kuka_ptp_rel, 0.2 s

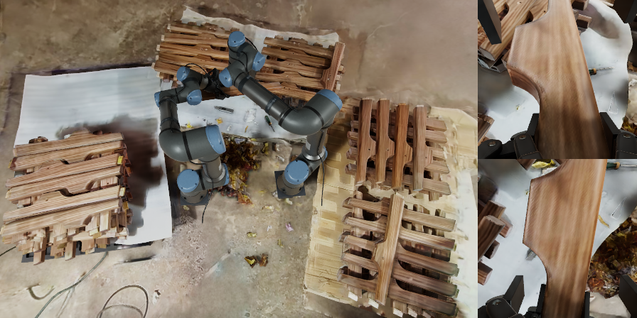R joints -50 -101 -82 -87 91 109, 518 -8 357, -1 1 -100, -94 -34 0, 87. L joints -80 -91 -114 -67 45 92, 503 46 290, 10 -70 -71, -99 -14 1, 57. Camera -421 54 1612, 36 -3 -93, -8 -100 0

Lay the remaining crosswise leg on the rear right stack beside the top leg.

R: PTP_REL {A1 -0.44, A2 -0.18, A3 -2.85, A4 3.83, A5 1.83, A6 -0.49}
R: GRIP(87.4)
L: GRIP(17.5)
